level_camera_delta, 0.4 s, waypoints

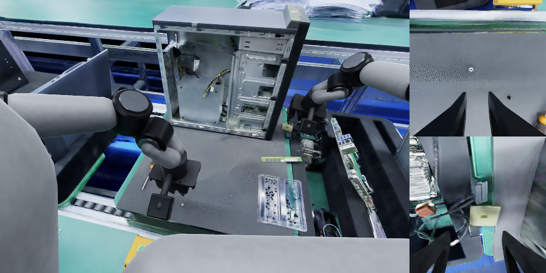R 322 459 542, -7 96 28, -94 -16 31, 53. L -64 451 266, 0 100 1, -98 -1 21, 22. Base. Camera 507, 0 70 71, 100 0 0

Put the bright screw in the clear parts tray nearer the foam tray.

R500505506 L500503499501500501499 B500500501
